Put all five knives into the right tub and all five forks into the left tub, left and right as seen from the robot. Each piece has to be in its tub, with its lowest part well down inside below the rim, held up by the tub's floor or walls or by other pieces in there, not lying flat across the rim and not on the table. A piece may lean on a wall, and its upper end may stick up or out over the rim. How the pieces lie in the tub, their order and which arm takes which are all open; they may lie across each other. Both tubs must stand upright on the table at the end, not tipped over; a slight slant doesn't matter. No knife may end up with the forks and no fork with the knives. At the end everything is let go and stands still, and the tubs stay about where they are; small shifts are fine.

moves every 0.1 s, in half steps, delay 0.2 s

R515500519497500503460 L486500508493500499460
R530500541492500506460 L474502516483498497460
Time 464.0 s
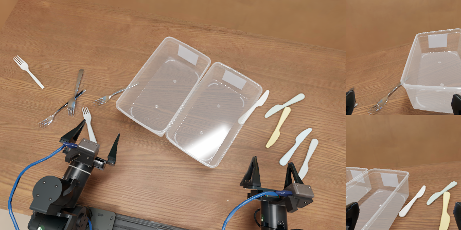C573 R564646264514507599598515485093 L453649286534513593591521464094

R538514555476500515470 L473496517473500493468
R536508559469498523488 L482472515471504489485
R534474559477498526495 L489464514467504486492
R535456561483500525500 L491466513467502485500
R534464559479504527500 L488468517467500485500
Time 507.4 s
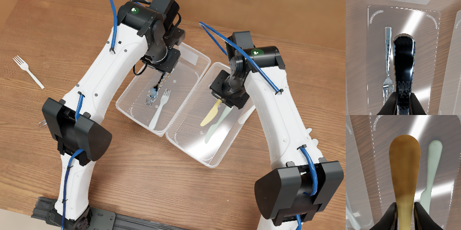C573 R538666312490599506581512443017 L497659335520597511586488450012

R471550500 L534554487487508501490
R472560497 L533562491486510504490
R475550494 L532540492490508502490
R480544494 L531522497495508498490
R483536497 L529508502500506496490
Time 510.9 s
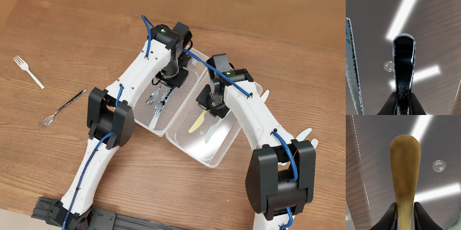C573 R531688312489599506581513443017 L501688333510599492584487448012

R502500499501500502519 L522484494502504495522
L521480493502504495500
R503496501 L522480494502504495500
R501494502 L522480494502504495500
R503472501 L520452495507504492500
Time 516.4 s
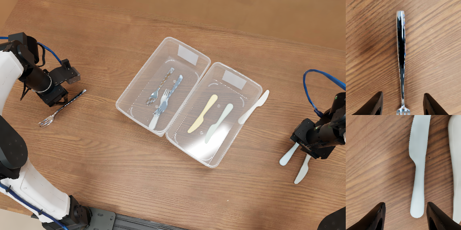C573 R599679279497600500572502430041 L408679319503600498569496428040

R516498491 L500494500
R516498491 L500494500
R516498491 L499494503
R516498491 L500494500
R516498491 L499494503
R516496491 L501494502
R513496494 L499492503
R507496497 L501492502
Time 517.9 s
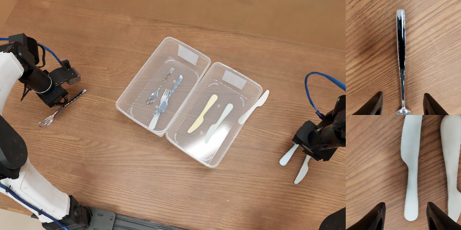C573 R600680278498600499572501430041 L408680319503600498569497427040

L501492502
L501492502
L499492503
L501492502
L501494502
L501494502
L500494500
L500494500
R504510498 L491500495
R507524497 L481506491503498501500
R506540495499502498500 L482524490
R502548495 L490536493503496501500
R499550494 L500540496
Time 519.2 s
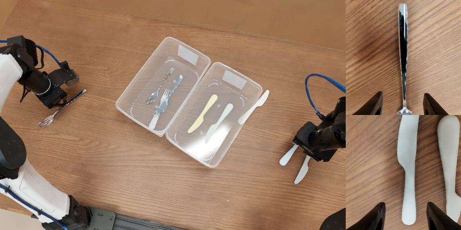C573 R602682277499600500572501430041 L406682318503600499570497428040

R498540495 L504528494
R497538493495502502500 L504522494
R497534493495502502500 L503518497498498501500
R494534492494502505500 L505520496
R494534492494502505500 L504520494
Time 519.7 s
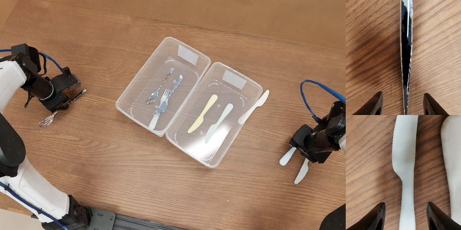C573 R602687277500600501571501430041 L405688317502600499570498429040

R495532494495502504500 L504518494497498499500
R495532494495502504500 L505514496
R495532494494502505500 L505516498
R495528494494502505500 L505518496
R496522495 L505518496
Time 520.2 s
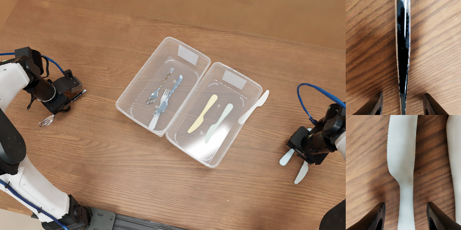C573 R602691276499600499571500430041 L405691316502600498570497429040

R497518497 L506518495
R497518497 L506518495
R497518497 L506518495
R497518497 L506518493
R497518497 L506518493
R497518497 L506518495
R497518497 L506518495
R497518497496502502460 L506518495497498499460
R497518497496502502460 L506518493497498497460
R496520495497502503483 L508518490494498496483
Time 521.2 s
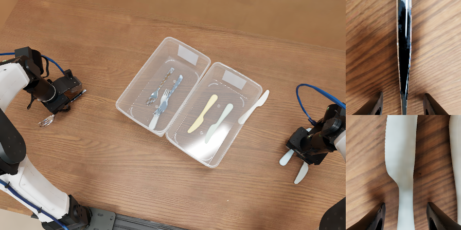C573 R602692276499600499571500430029 L405691317502600499570498429029

R496520495495500502486 L507518492495498498495
R495520494495500502486 L505518491496498500495
R496520495495502502486 L505518491496498500495
R491494495 L511490491
R488470497 L516462493
R472434506 L539422500
R464400527 L556384516
R454380548513498494490 L578360541514496502495
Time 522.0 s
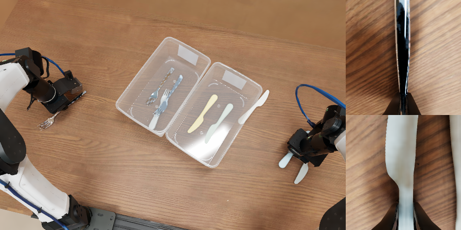C573 R600691273496600494571498430015 L406691314504600493570492429006

R442376560518496492490 L590350549521492503495
R427388557515496493490 L602360546522486501495
R417398553512498497490 L612372539520484500495
R420416552512498497490 L607392532519482498495
R429428546512500497490 L599406529518482496495
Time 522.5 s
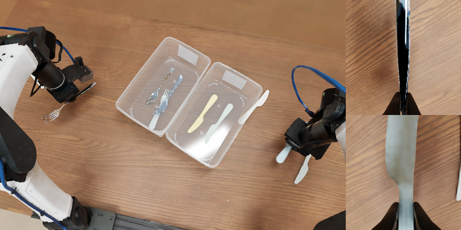C573 R588672277497600493574497433015 L422671316503599490570491429006

R433434542512502497490 L590414525517482494495
R451448533510504498490 L566428520515486495495
R448450535511502499490 L572436518516488493495
R441452534511502499490 L579442514515488493495
R429450537511498499490 L593440517516488491495
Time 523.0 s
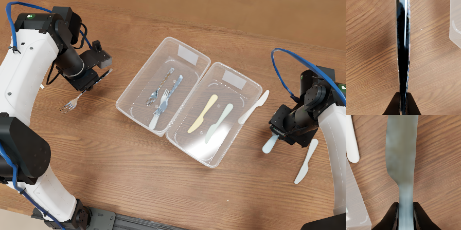C573 R576662283498600494576497435015 L438660320502600494574495433006

R442460531509500500490 L576448513514490492495
R442466531506500499490 L576456513511488491495
R435472532 L583462513508488490495
R423476538504500500490 L595462516510488489495
R441488529 L578468508508490490495
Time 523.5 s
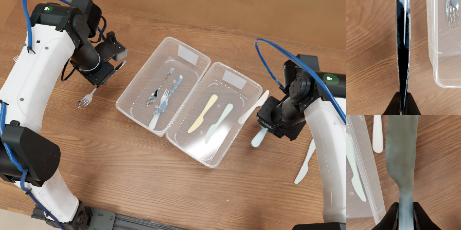C573 R565655287499600497578499437015 L452653323504600501576498435006

R440496527501502502490 L580474507507490490495
R435498530500500500490 L586476509507490490495
R419500535 L596478513506488489495
R435502527 L579480505504490489495
R444514526502502499490 L578488506504490489495
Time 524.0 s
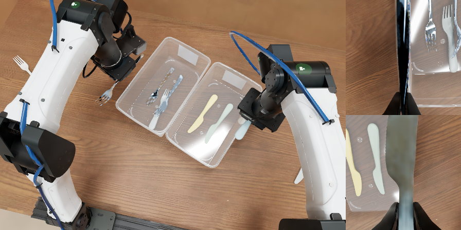C573 R553653292500600498579499439015 L467651325506600504578498437006

R444526526502500499490 L582494506502490490495
R432536529 L593502510502490490495
R444530526 L576500503500492491495
R455542521500500500490 L568512500498490492495
R460550523 L566522505498490492495
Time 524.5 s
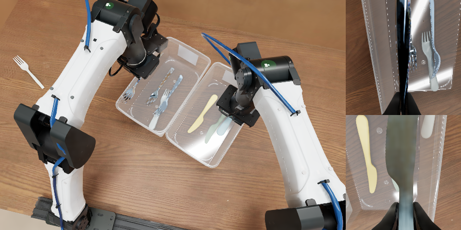C573 R542657295500600498581499441015 L481654328508600505580496440006

R457566517500498500490 L571536507498490492495
R463564501493498499490 L563526504501492493495
R471570498492498497490 L553532500498494495495
R474574501 L546540503497494497495
R476582500 L545554506495494498495
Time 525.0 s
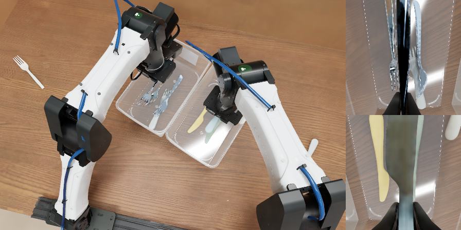C573 R536666299499600501581501442015 L491663328508600502582494443006

R480570494492498497490 L541544503497496497495
R483562492493498499490 L536532501
R485554496 L529520502502496495495
R484552494 L522524494
R485550491493500499490 L519526489
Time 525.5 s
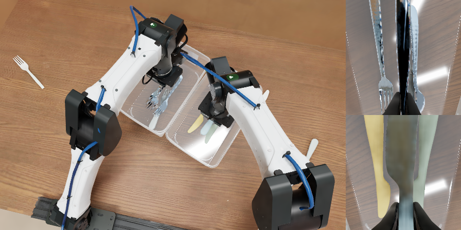C573 R534677300499600501582501442015 L495675330507600499583494444006

R485544491495500498490 L519528489
R484538494 L518524487
R484534494 L519518489497500497495
R486534493 L517516488
R486536493495498498490 L517516490
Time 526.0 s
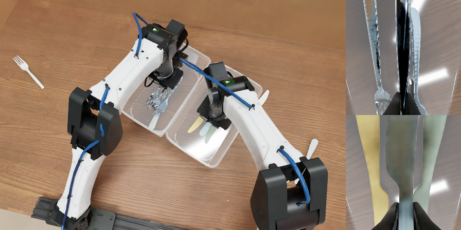C573 R534683300499600501582501442015 L496680330507600499584494445006

R486536493495498498490 L517518490497500497495
R486530493495498498490 L517512490
R488524492495498498490 L517508490
R488520492 L517502490
R487520495 L519498489
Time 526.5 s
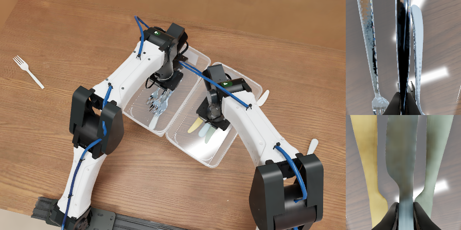C573 R533686300499600501582501442015 L496683330506600498584493445006

R487520495 L517498490
R487520495 L517498490
R487518495 L517496490
R487518495 L517496490
R487518495 L517496490
R487518495 L518496492
R487518495 L518496492
R489516496 L518496492
R495508498 L518496492
L518496492
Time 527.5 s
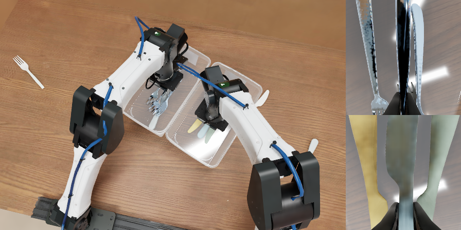C573 R532687300500600499582500443015 L496684330506600497584493445006

L518496492
L518496492
L518496492
L518496492
L516496493
L513496494
L505496498
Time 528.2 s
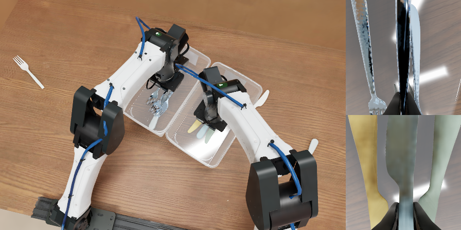C573 R532688299500600499582499443015 L497684329507600497583493445006

hold
hold
hold
hold
hold
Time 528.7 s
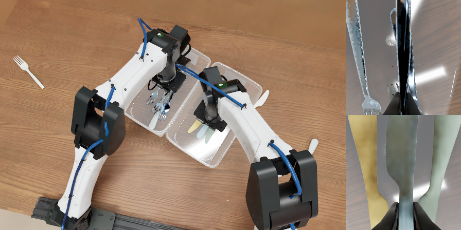C573 R532688299500600499582499443015 L498684329508600497583492445006

L499496503
L499494503
L499494503
R500502500500500500528 L499494503501500502537
R500502500500500500528 L501494502501500502537
R500500500500500500520 L499494503503500501523
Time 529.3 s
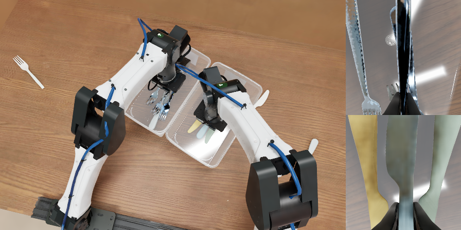C573 R532688299500600499582499443018 L498684329508600496583492445012

L500494504
L499496503
L499494503
R501480497 L498468501
R501458497 L496440502504500498500
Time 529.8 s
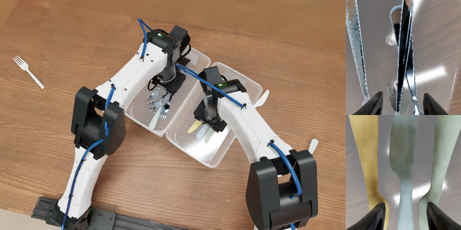C573 R532688300500600499582499443041 L498684329508600496583492446040

R503422501 L488396508509498496500
R502388514507500501500 L482362519518496492500
R505364524515500504500 L461344525522486490500
R512354521518500505500 L437334531526476490500
R510384522518500505500 L445370529524478491500
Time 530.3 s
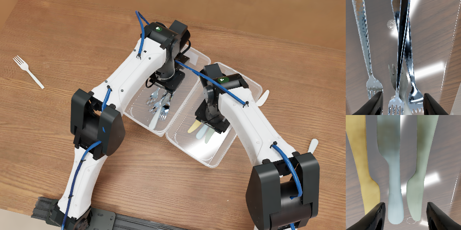C573 R533681296502600491582493443041 L496675326506600494584492446040

R515396519520500504500 L437402526520476495500
R527406510515500504500 L430430519513476499500
R535398504512500503500 L414436515510472502500
R529408511518500505500 L430446510510478502500
R537416509520498504500 L425454508508476503500
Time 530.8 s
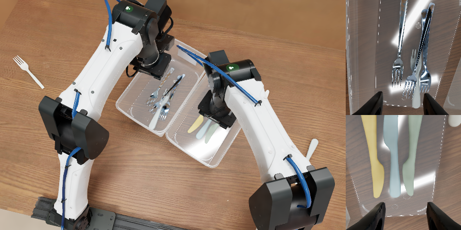C573 R534667296502600491582493443041 L486659331511599503590492458040

R550424499515498504500 L417462507506476504500
R565424492512498503500 L404466511507472506500
R550432499515498504500 L422466512509478505500
R551442496517496503500 L424468513510478507500
R555452490514496502500 L420470512509476505500
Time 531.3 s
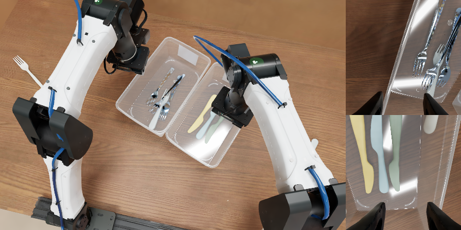C573 R542660295501600492582494443041 L471656332509600503596492473040

R570460479510496502500 L407474514507472506500
R554468484510496502500 L420472512510478507500
R554474484510496502500 L422472512510478507500
R558476482510494502500 L418472509508478507500
R571476477510496502500 L407474512507474506500
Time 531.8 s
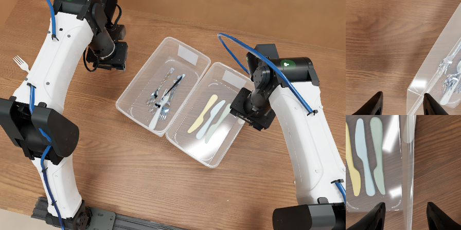C573 R552657293501600494582496443041 L457657335507600504599494488040

R552472485510496502500 L421474510507478506500
R550474484510494502500 L420478508507478506500
R553478480510494502500 L420482508505478506500
R568482476510496502500 L407486509505474506500
R551478481512496501500 L423484509505478506500
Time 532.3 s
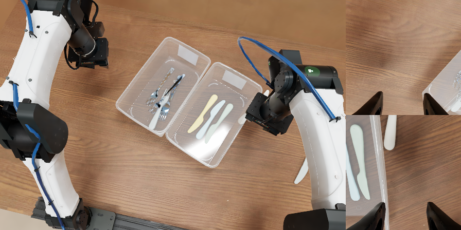C573 R563658289500600494582497443041 L444657337505600505600495502040

R547478483511494499500 L424488511506478508500
R551482481509494500500 L421494514506478508500
R567484478509496500500 L406498516505474506500
R552482483509496500500 L421500514505478506500
R547482483509494500500 L420504517505478506500
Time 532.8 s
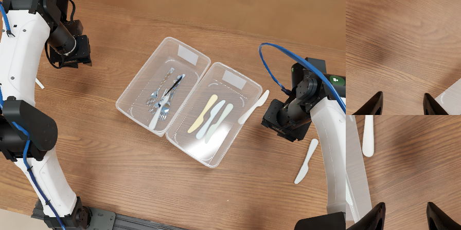C573 R573660286500600495583497444041 L430657338504600506598495517040

R551486481511494499500 L421510519505476506500
R564490477511496499500 L408514520505472506500
R548484480509496500500 L423508515503478507500
R547484483509494500500 L422508516505478506500
R550490484511494499500 L419508520507478506500
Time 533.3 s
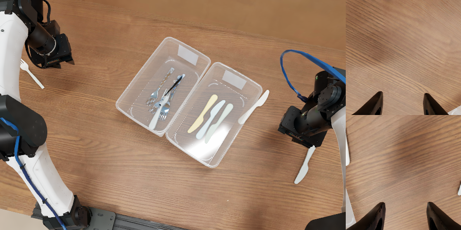C573 R584663282499600495582498443041 L416660340502600508594495533040

R563496478509496500500 L406512521507472506500
R544492480507496501500 L423510513504478505500
R544496485507494501500 L425512514504478505500
R548506485506494499500 L422512518507476506500
R558512478507496501500 L408518520507472506500
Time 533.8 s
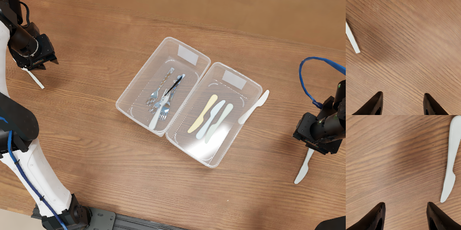C573 R594665279499600496583499444041 L402663341501600510589495546040

R544510480 L424514513504478505500
R540518482 L424518513504478505500
R544526485502494504500 L423520515506478504500
R548532480 L415522517506476504500
R537526481 L427520509503480503500
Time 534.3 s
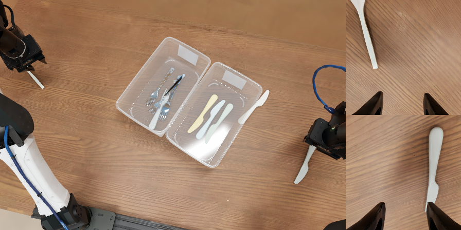C573 R604668277501600499583499445041 L389668344499599512581494558040

R526524486 L443522506503484503500
R520522491 L458522504502490504500
R517524490 L461520507503492503500
R515522489 L462524504502494504500
R514518492 L462520504502494504500
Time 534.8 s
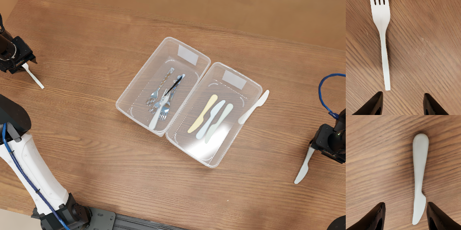C573 R610674275500600499584499446041 L379673346497599514575493566040

R514514492 L466516502502494504500
R512510492 L469514503
R512510492 L469510503502496504500
R512510492 L469510503
R512512492 L469510503502496504500
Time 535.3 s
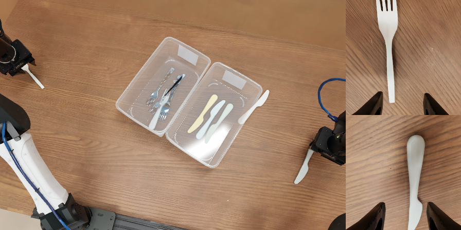C573 R612678274500600498584499446041 L376677346497599514573493568040

R507508492 L474504501
R506504493 L478500501
R505500496 L481496502
R505498496 L483496501
R505498496 L482498499
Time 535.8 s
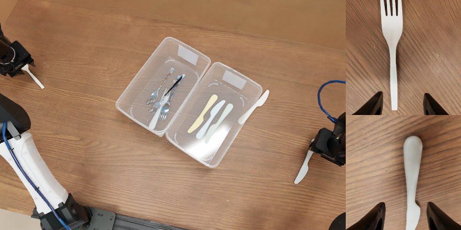C573 R613680273500600498584499446041 L374679347496599514573493568040

R505498496 L482498499
R505498496 L482498499
R505498496 L482498499
R505498496 L482498499
L482498499
L482498499
R497498503 L482498499
R497498503 L482498499
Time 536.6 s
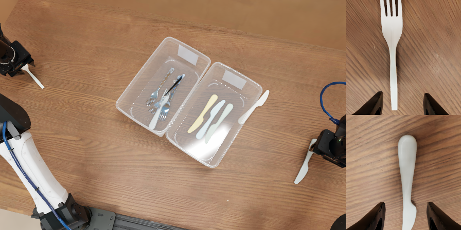C573 R614680272500600498584499446041 L374679347496599515573493568040

R497498503 L482498499
R497498503 L482498499
L482498499
L482498499
L482498499
L482498499
L482498499
L485498500
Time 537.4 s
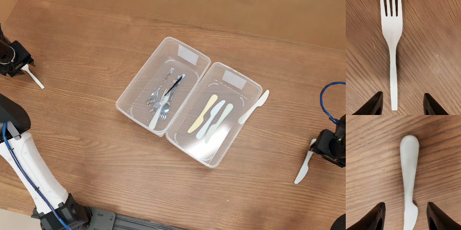C573 R614680272499600499584500446042 L374679347496599515573493568040

L489498501
L496500502
hold
hold
hold
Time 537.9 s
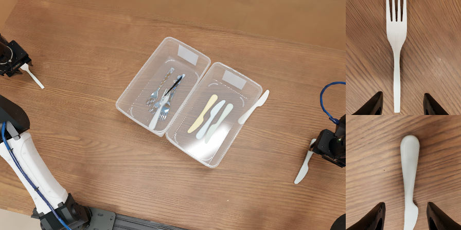C573 R614680273499600499584500446042 L372679347496599515572492569040

R504512498 L484504503503500501500
R505526498 L470506507504500505500
R502544495 L472530506501500502500
R500552491 L482546504
R498554490495502502500 L493554503
R497538488495502502500 L503540497495504498500
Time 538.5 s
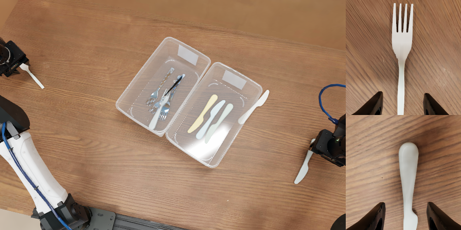C573 R615683274501600501584500446042 L368681348494598518571492570040

R495530489495502502500 L509540487489502496500
R498528490495500502500 L509542487489502496500
R495530489494500505500 L509538487491502495500
R495530489494502505500 L509534487492502497500
R496528491495502502500 L510532489492502497500
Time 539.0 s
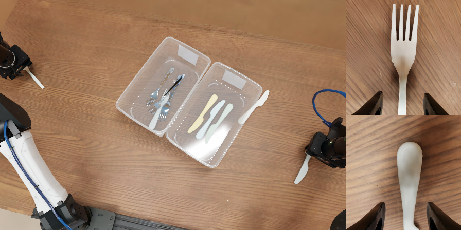C573 R614689273500600500584500446042 L367687349495598517571492570040

R496524491495502502500 L511534486491502495500
R495524489495500502500 L511532486491502495500
R495524489495500502500 L512534488491502495500
R496520491495500502500 L510528489492502497500
R496520491495502502500 L510524489492502497500
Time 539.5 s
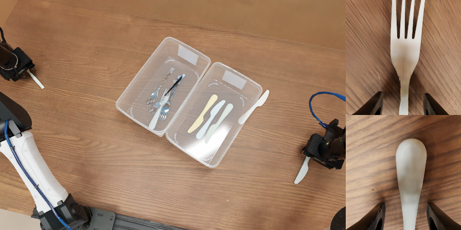C573 R614692272499600499584500446042 L367691348495599515571493570040

R496520491495502502500 L510524489492502497500
R496520491495502502500 L510524489492502497500
R496520491495500502500 L510524489492502497500
R496520491495500502500 L510524489492502497500
R496520491495500502500 L510524489492502497500
R496520491495502502500 L509522491494502496500
R496520491495502502500 L507522490495502498500
R496520491495502502460 L507522490495502498460
R496520491495500502460 L508522490492502497460
R493520490494500505483 L515522493495502494482
R493520490494500505484 L514520496498502495493
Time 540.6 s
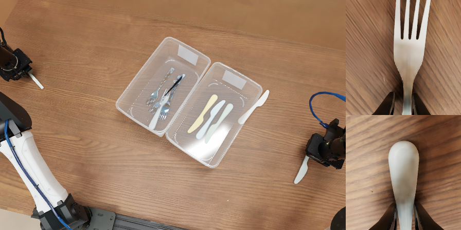C573 R614692272500600500584500446017 L366691348494599514571495570013

R493520490494500505484 L514520496498502495493
R493520490494500505484 L515520493495502494493
R491498491494502505490 L523494492495502494493
R486476493494502505490 L529466491498502495493
R472446502495500504490 L554430493500506496493
R464416518 L581394494501508497493
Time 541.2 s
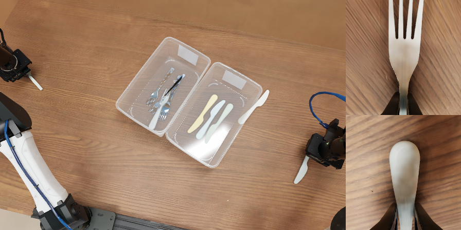C573 R614692272499600499584500446016 L367691347494599512571495571008

R459396541506502493490 L609370494504522500493
R477406550514500487490 L577378511515518504493
R471402553516502486490 L577368509519524507493
R464414543511504491490 L572384503516528506493
R458416543509504491490 L575394496513532505493
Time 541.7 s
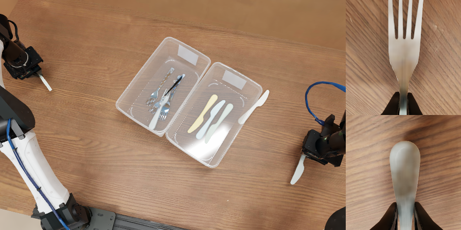C573 R605682272495600493584500447016 L383682343499600505577498563008

R458418548512504488490 L582396496513534505493
R473430537510504489490 L563410498513528505493
R472432535511504491490 L562412496513526505493
R466430535511504491490 L568414491512528503493
R455426540511502491490 L577412487512532503493
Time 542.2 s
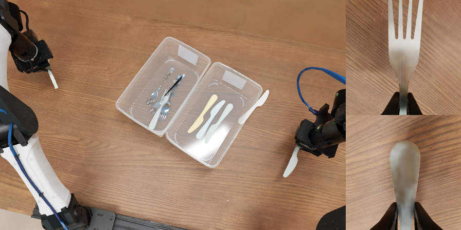C573 R597674277496600492584499446016 L397672343499600507588498548008

R466432535513502490490 L565416492515526504493
R466434535513504490490 L568416491515528504493
R461436535511504491490 L571420487512528503493
R450432540511504491490 L581420485512530503493
R463440534511504491490 L566426490514526502493
